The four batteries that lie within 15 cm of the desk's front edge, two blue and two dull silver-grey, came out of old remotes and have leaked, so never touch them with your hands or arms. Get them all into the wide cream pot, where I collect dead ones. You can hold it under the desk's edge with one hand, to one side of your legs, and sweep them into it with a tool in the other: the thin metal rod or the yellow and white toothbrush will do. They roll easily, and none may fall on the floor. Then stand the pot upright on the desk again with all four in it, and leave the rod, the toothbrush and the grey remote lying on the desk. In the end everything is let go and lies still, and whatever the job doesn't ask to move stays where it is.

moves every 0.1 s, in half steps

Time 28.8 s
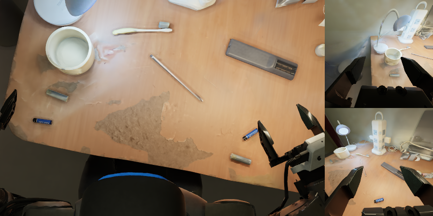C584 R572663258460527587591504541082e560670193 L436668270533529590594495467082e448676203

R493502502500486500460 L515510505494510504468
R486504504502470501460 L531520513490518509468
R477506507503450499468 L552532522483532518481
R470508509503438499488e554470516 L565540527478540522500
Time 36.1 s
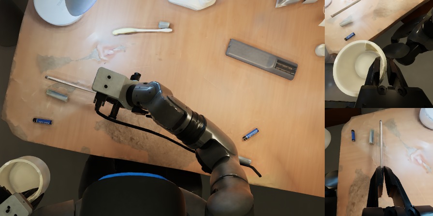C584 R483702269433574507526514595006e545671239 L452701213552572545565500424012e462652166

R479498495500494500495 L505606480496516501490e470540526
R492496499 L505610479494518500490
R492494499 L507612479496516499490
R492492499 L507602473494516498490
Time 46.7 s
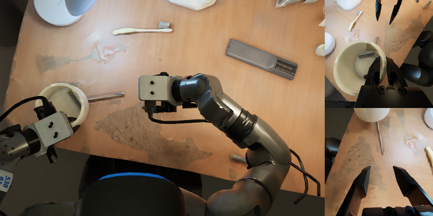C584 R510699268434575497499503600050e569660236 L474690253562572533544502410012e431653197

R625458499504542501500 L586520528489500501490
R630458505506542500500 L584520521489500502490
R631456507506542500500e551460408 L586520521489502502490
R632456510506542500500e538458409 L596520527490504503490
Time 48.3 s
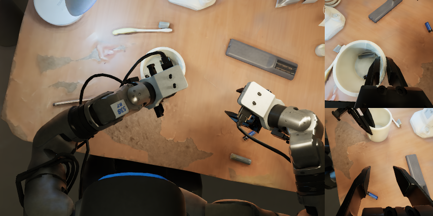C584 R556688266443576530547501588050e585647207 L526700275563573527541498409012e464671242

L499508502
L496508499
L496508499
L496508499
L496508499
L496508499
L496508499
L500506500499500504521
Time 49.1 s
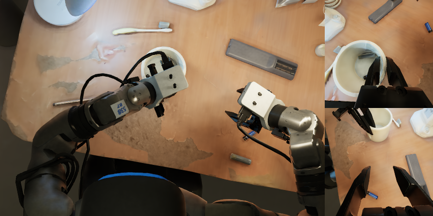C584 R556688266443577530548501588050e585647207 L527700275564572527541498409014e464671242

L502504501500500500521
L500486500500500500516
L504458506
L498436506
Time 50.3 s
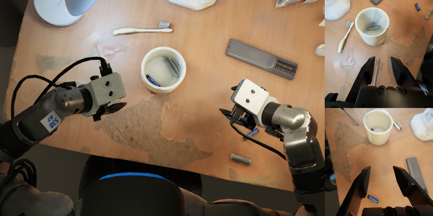C584 R551687267443577530547500588050e584648210 L494694267564575517533493406036e435659230

R396504513496498494500 L415496496513516492500
R387508509494498494500 L415502502513514494500
R387514503490500492500 L411506505515514494500
R390518500488500492500 L403510505514512496500
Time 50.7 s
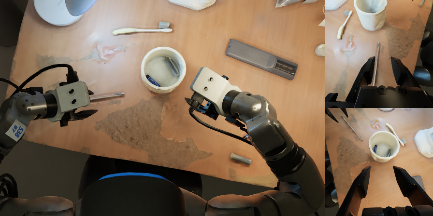C584 R531686272444577531547499588050e579655225 L478698263568572513526493404036e428651218

R392518501489500490500 L398514503513514498500
R411516501491498489500 L404514503513512500500
R428516500491498489500 L411512505512510502500
R468514502495500490500 L443504506508506503500
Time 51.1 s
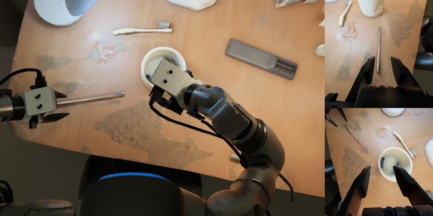C584 R515687274446580527547502588050e566663239 L463702261570571511520496402036e427649214

R486508497498498495500 L471498509506504502500
R498504499 L493494508
R496500501 L496494511
R494498500 L496494511
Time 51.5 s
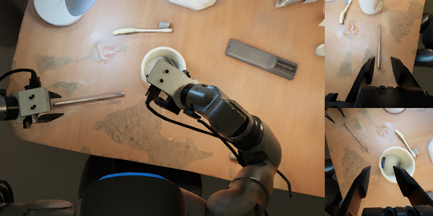C584 R515688273448581526547502588050e564663240 L461702261570571510519496402036e427650214

R494498500 L496494511
R494498500 L497496508
R493498502 L500496506
R495498502 L499498504
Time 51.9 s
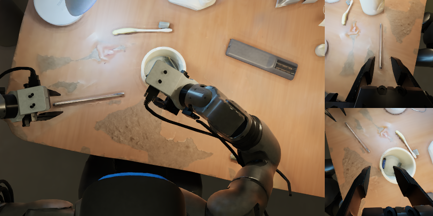C584 R514688273448581526546502589050e564663240 L461701262570571511519498402036e427650214

R497498501
hold
hold
hold
R495520507501502498500 L501516503
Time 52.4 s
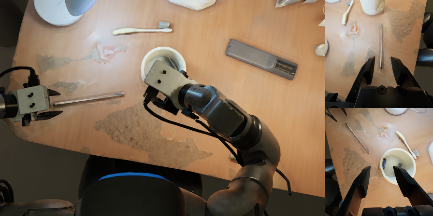C584 R514689273448581526546501589050e564663240 L461701263570571512519498402036e428650214

R488540515 L502534505
R488548515 L503548503
R490546509 L501554498499502502500
R494540506 L499544496
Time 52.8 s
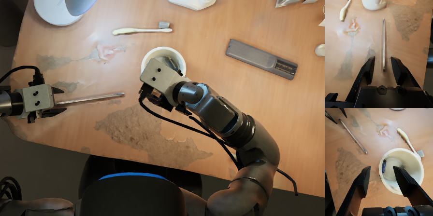C584 R512695275448582526546501589050e564664239 L461708264570570513519499402036e430656216

R496536505 L499534496
R497524501 L499526496
R498512499 L500524494
R500504500500502500460e505494504 L500518494498502499464
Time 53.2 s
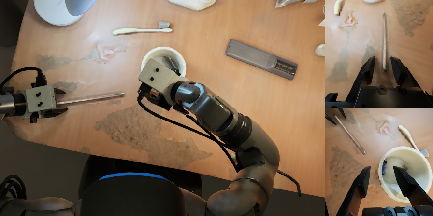C584 R511699276449582527547500588044e564664238 L461712264570570513518500402029e431659217

R501502498498502499460e507492505 L500510494498502499464
R499502496497500501464 L499508496497500501478
R497502497497500501484 L498506493497500503494
R501502498500500500491 L500506494497500501495
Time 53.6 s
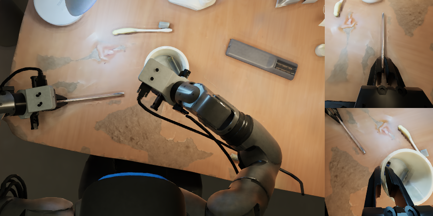C584 R511699276449582527547500588011e564663239 L462712264571570512517500402006e431659217

R501502498498500499491 L500506494497500501495
R501502498498500499491 L498506493
L498506493
L498506493
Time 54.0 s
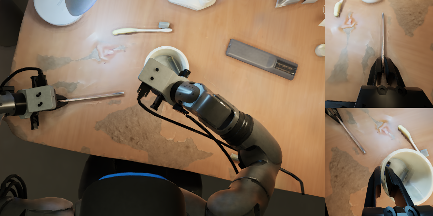C584 R511699276449582527547500588011e564663239 L462712264571570513517500402006e431659217

L498506493
L498506495
L498506493
L498506493
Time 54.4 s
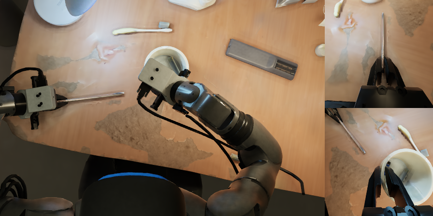C584 R511699276449582527547500588011e564663239 L462712264571570513517501401006e431659217

L500506494
L498506495
R502480501 L499496496
R501460503 L501488498500500500495
R525440490 L503490499
R544426482507502505491 L503490503
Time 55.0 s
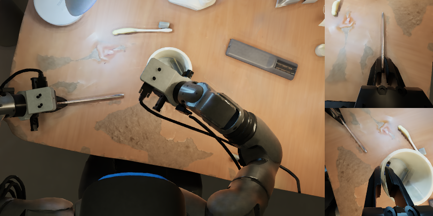C584 R514694274450583525547502588011e566661238 L462712263570570511517499401006e431658217

R584448459508502503491 L502480507
R606470444505502504491 L502468507
R604480445508500503491e607414380 L526458505
R581474456512496508491e576406384 L552456503503504499495
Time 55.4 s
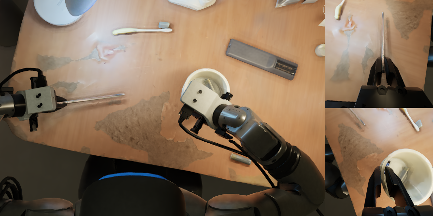C584 R535692262454586523551504586011e581652222 L463708263570571511517499401006e430656216

R561470470515494512491 L584466502503508499495
R558472478516496510491 L602480499500508500494
R565472482520496505491 L612490494497510501495
R576476476519496500491 L612496488496510501494
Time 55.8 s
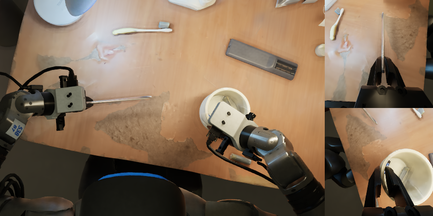C584 R546691251449583523551508586011e585640203 L480705263570571508512499401006e431657219

R583478450518496498491 L610496487497510503494
R585480432516494495491 L609498485497510503494
R572484402515494493491 L613498486496512505495e557552549
R559488385511492491491 L615500485494512504495e570552554
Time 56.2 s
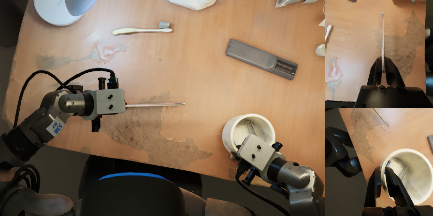C584 R559690236449581528553504585011e576634182 L500704262570571502506497400006e439665227

R531490367507490492491 L613498486496512505494
R514494361505490491491 L610498487497512508494
R499496356503490492491 L617498486498512506494
R493498354500490494491 L615502487495510507495
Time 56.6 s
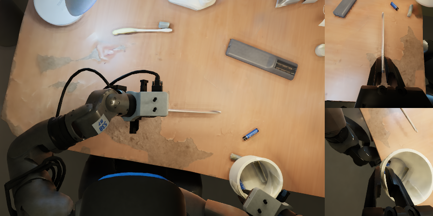C584 R562689212451582529552500586011e560628168 L521703260568573496499495400006e455671238

R488500365498492495491 L612504488495510507495
R487502373496494494491 L613502491498512506495
R485520395494494494491 L606502492499512504495
R487538409491496495491 L602500493499510504494
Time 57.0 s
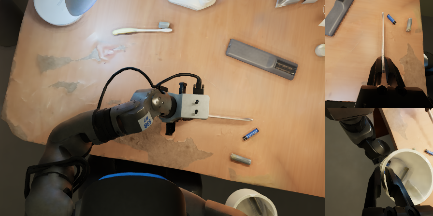C584 R560692193453583528549499587011e550629165 L541704258566574489494491401006e473670243

R490564444492498497491e477558498 L580498494501508503495
R492578468492498497491e486572504 L563496496502508501495
R494586481492500497491 L534496499502506501495
R497586478489500496491 L522492497503506499495
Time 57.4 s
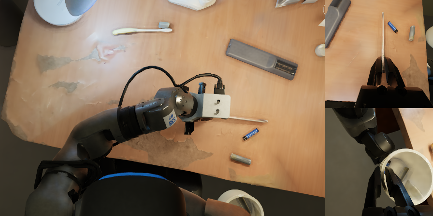C584 R558707192452583528548498588011e549643167 L549705258564576488493490401006e482668245

R497588478491500497491 L512490496503504497495
R498588476490500499491 L515486494504506495495
R496588475492500499491 L515486494504506495495
R495588471490502499491 L515486494504506495495
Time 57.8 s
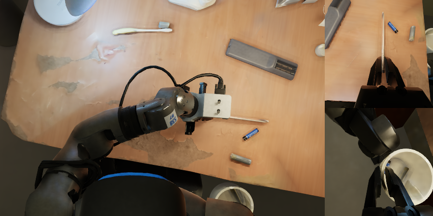C584 R557724194453584528548498588011e551656173 L549705258564576488492490401006e482668245

R496568482491500501491 L510488497503504497495
R497546490492498504491 L507492498
R498514506494498504491 L505494498
R498496512495498507491
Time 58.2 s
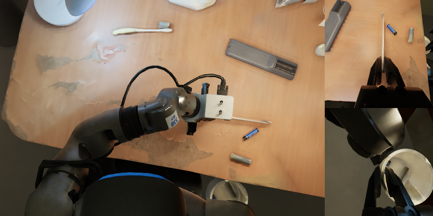C584 R557732197451583526547500588011e555662179 L550704258564575488491491401006e483668245

R501484522498498506491
R503482528500498506491
R504484525
R502486520501500504491
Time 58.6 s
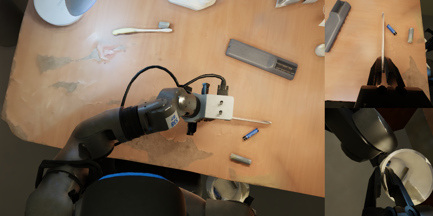C584 R558730203448581526546500589011e554663180 L550703258565575488491492401006e483668245

R500490506
R499492496
R501496490
R500496487
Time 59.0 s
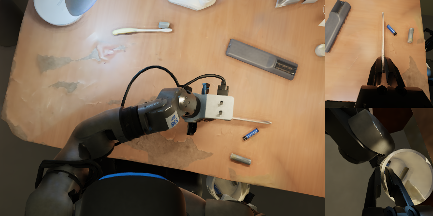C584 R557729205448581527546500589011e554663180 L550703258565575488491492401006e483667245

R501496485
R501496485
R500496487
R501498492
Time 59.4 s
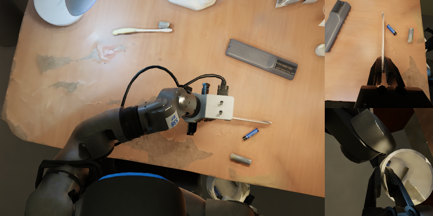C584 R558729204448581526546501589011e554663179 L550703258565575488491492401006e483667245

R499498496
hold
hold
hold
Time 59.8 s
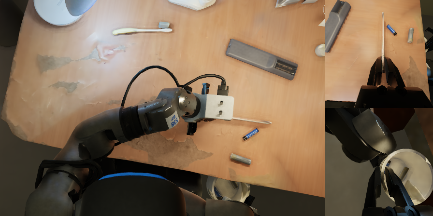C584 R558729203448581526546501589011e554662179 L550703258565575488491492401006e483667245

hold
L503514499
L507528498
L510540497501500503494
L509546499
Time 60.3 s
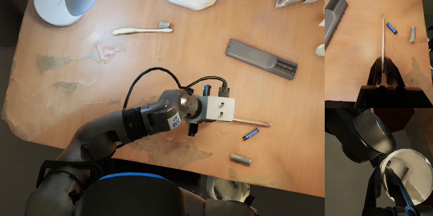C584 R557729203448581526546501589011e554662179 L552707257564576487490492401006e484668244

L501532485
L493518472
L490506461497500503494
L488504460494498504495
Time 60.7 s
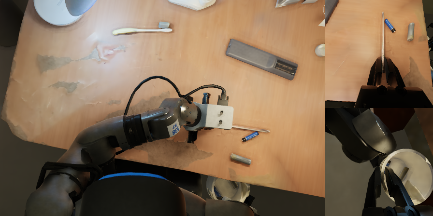C584 R557729203448581526546501589011e554662179 L552710252564576487490491401006e484671241

L487504459492498504494
L487504457490498503495
L485506459490498503495
L487506457490498503495
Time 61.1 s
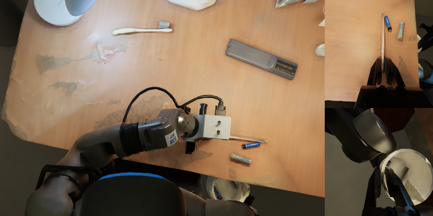C584 R557729203448581526546501589011e554662179 L550710245563576484491486401006e483673238

L488504460490504503495
L488504466490508505494
L489506471490512505495
L488506473490514505495
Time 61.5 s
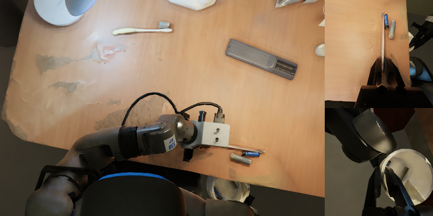C584 R557729203448581526546501589011e554662179 L549709241561576478487482403006e482674238

L490506475490514505495
L491506478490512503495
L492508480492512504494
L492506480495512502495
